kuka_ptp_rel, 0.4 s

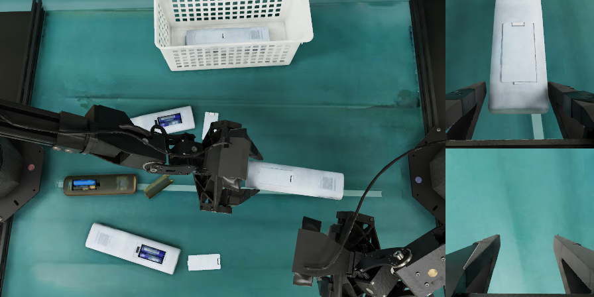R joints 37 -4 31 -17 53 56, -165 -162 115, 6 29 -96, 98 -19 1, 39. L joints -2 13 26 -16 -1 23, -18 -51 104, -2 -78 -62, -99 11 -9, 49. Camera -164 3 809, 26 0 -96, 1 -100 0

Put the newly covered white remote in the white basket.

R: PTP_REL {A1 0.47, A2 -0.07, A3 0.02, A4 -0.09, A5 0.19, A6 0.49}
R: GRIP(39.9)
L: PTP_REL {A1 6.79, A2 -5.15, A3 0.76, A4 -13.01, A5 6.85, A6 16.27}
L: GRIP(38.5)
